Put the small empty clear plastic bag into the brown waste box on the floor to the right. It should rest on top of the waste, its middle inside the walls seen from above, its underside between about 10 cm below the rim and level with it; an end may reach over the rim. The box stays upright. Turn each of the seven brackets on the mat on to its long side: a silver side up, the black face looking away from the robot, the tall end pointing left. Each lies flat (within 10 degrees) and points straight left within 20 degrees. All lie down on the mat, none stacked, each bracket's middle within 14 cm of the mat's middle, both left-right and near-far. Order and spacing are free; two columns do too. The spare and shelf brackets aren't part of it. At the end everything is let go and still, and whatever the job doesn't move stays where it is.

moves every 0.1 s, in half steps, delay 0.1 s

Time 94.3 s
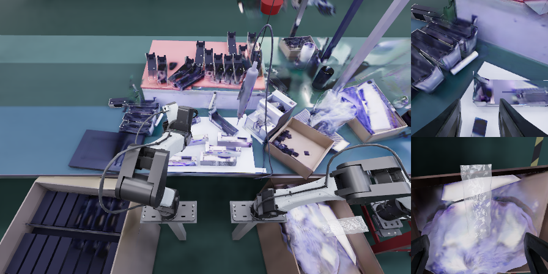C557 R661712294512599501508500400098 L465686389464558573590500544039

L502504497
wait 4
L499512522504502498500
L497524545510504497500
L491552546507502498500
L487576538500502500500
L491556526
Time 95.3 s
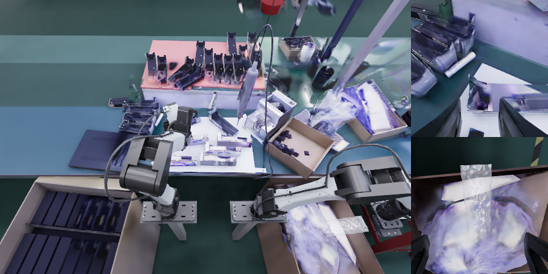C557 R661712294512599501508500400098 L464693393464558573589500545039

L496542519500504500500
L498534513500504500500
L498534506497502500500
L497534500493502500500
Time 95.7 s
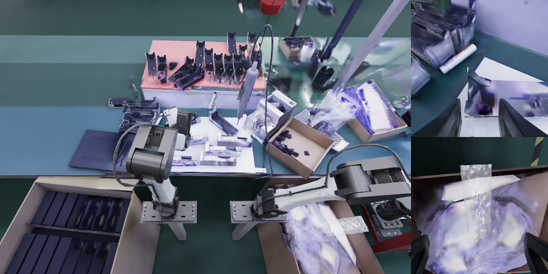C557 R661712294512599501508500400098 L463699394463558573589500545039

L497522500496502499467
L499514504497502500467
L498514503496502499484
L499514502496504499489
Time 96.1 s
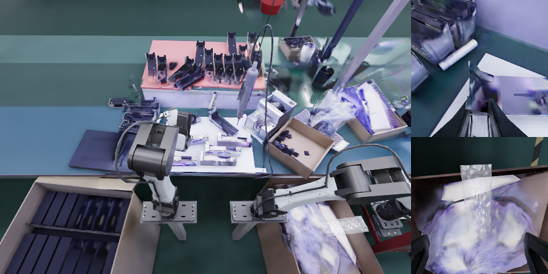C557 R661712294512599501508500400098 L463700394463558573589500545018

L499516502496504499489
L499516502496504499489
L499500492486504499490
L500484480474506501490
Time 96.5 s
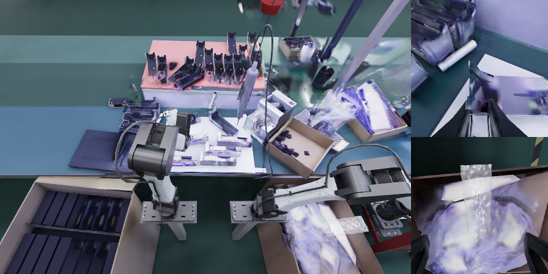C557 R661712294512599501508500400098 L463700395464558573590500544018

L504450471464512495490
L508420463455516494490
L510394467454520488490
L514378475456522482490
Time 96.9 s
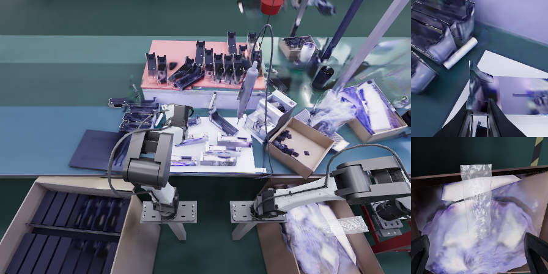C557 R661712294512599501508500400098 L463687393471572563592504538017

L513390470457524481490
L511408458456526479490
L510436443452528481490
L509450437449528482490
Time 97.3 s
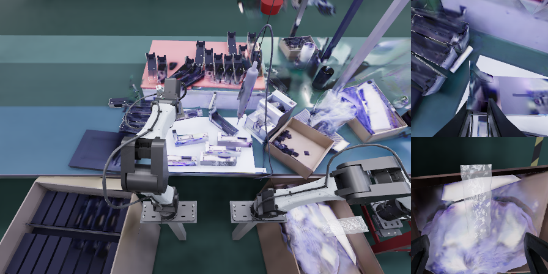C557 R661712294512599501508500400098 L463673392482583553596502529017

L507468430448530483490
L505480424446530485490
L500486413447530488490
L497484410448530489490
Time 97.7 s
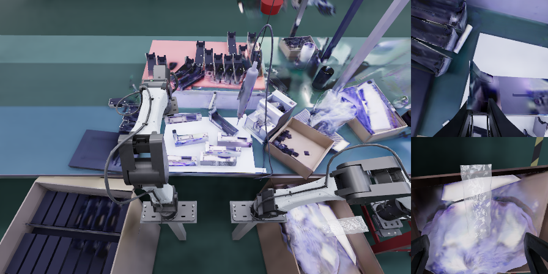C557 R661712294512599501508500400098 L461670384492594532598502518017

L494486411448528489490
L491486411447526491490
L492492417447518491490
L493496420446512492490
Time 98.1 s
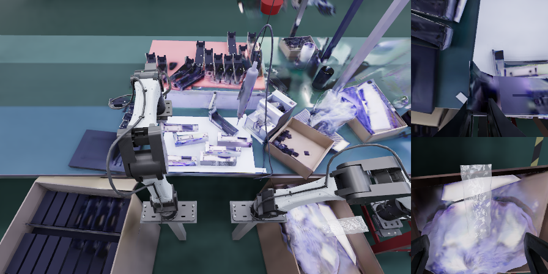C557 R661712294512599501508500400098 L457669375497599510600503507017

L496510435446506492490
L497522448446504492490
L501542468449502495490
L503556482455500497490
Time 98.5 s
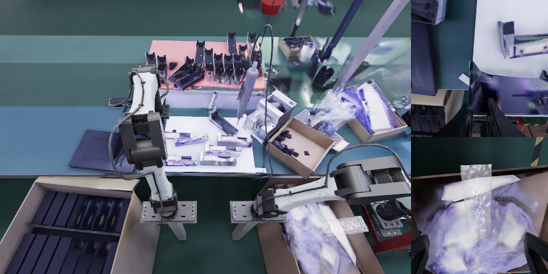C557 R661712294512599501508500400098 L456676371500599485600501505017

L504552488462500497490
L506550492468500499490
L506542495476500499490
L507536498480500500490
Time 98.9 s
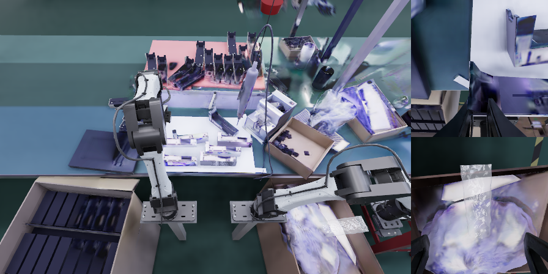C557 R661712294512599501508500400098 L456688371502595469600499505017

L508522496484500501490
L510516493484500501490
L509510492487500500490
L510508490487500500490
